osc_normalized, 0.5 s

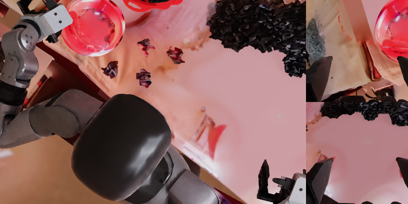R 170 -267 189, 72 36 -59, 39 -92 -8, 81. L 155 377 141, 70 26 -67, -32 -72 -62, 81. Camera -13 -57 1072, 14 11 -98, 61 -80 0

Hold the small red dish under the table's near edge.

[0.000, 0.000, 0.000, 0.000, 0.000, 0.000, -1.00, -0.107, -0.091, -0.186, 0.518, 0.138, -0.470, -1.00]
